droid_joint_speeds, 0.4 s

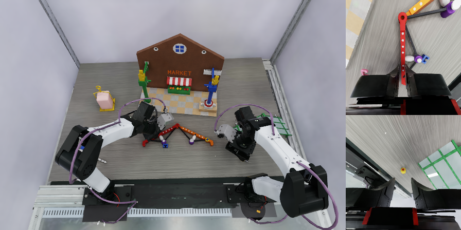R joints 12 67 43 -62 -5 -47, 156 -284 68, 4 9 -100, 86 -51 -1, 48. L joints -32 92 47 -16 16 27, 271 103 24, 25 -48 -84, -89 -46 0, 12. Camera -162 7 966, 50 1 -87, -1 -100 -2

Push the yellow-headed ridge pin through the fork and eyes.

[0.01, -0.01, -0.02, 0.02, 0.00, 0.00, 0.44, 0.00, 0.00, 0.00, 0.00, 0.00, 0.00, 1.00]
